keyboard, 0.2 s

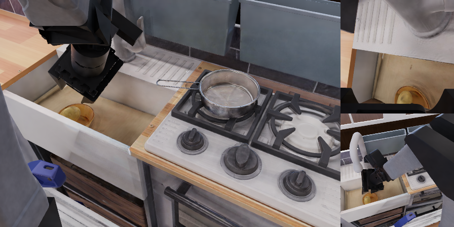R -205 376 444, -33 77 55, 79 55 -29, 45. Camera 351, -2 70 71, 100 3 0

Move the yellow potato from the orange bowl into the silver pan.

> a1
